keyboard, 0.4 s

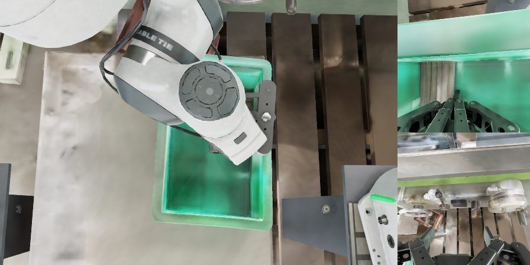R 486 342 345, -2 87 49, 100 4 -4, 89. L 84 778 162, 15 98 9, -8 11 -99, 0. Camera 809, 5 98 18, 100 -5 0

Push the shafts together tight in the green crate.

L> a15 r41 s10 k1 q1 j2
